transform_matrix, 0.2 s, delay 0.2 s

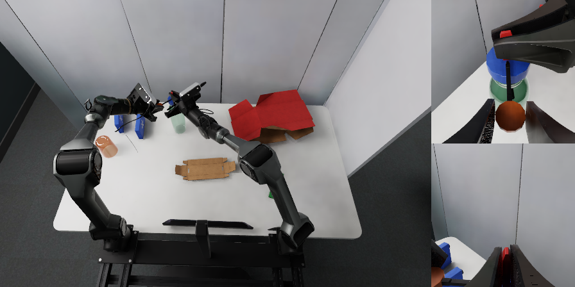R 510 143 247, 74 67 -2, 67 -74 2, 5. L 466 198 232, 53 -63 -57, -76 -65 0, 24. Camera -158 -40 978, 51 1 -86, 2 -100 0
right matrix: 0.004 0.671 0.741 0.510 0.028 -0.741 0.671 0.143 1.000 0.018 -0.022 0.247; gripper: 0.005
left matrix: 0.367 -0.762 0.533 0.466 -0.433 -0.647 -0.628 0.198 0.823 0.000 -0.568 0.232; gripper: 0.024

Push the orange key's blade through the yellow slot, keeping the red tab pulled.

right matrix: -0.044 0.670 0.741 0.509 -0.017 -0.742 0.670 0.143 0.999 0.017 0.044 0.258; gripper: 0.000
left matrix: 0.367 -0.762 0.533 0.466 -0.433 -0.648 -0.627 0.198 0.823 -0.001 -0.568 0.232; gripper: 0.000
